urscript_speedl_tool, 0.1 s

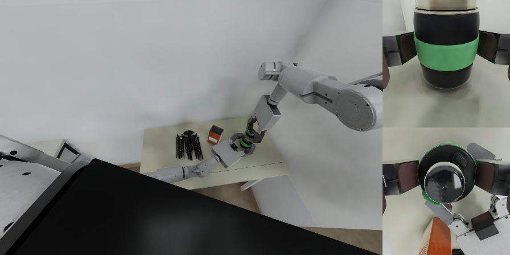R 398 703 465, 1 100 0, -5 0 -100, 56. L 401 774 463, 84 15 53, 53 0 -85, 74. Base. Head 18 53. Camera 833, -1 80 60, 100 1 0

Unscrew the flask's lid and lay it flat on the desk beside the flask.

speedl(in_tool([-0.003, 0.010, -0.014, -0.03, -0.01, -0.01]), a=5) # right
rq_move(168) # right
speedl(in_tool([0.000, 0.000, 0.000, 0.00, 0.00, 0.00]), a=5) # left
rq_move(118) # left
set_base([0.000, 0.000, 0.00])
set_head([0.00, 0.00])
